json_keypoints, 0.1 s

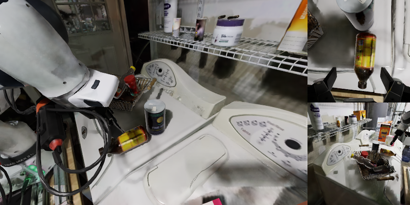R 326 -226 143, 32 18 -93, -1 -98 -20, 86. Camera 277 -535 440, 43 67 -61, 82 -57 -4
{"arm": {"points": [287.9, -248.0, 254.2, 326.6, -173.9, 153.1, 325.0, -277.8, 131.9]}}

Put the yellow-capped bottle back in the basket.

{"arm": {"points": [281.8, -255.7, 247.4, 318.9, -179.8, 146.9, 312.8, -283.2, 122.9]}}
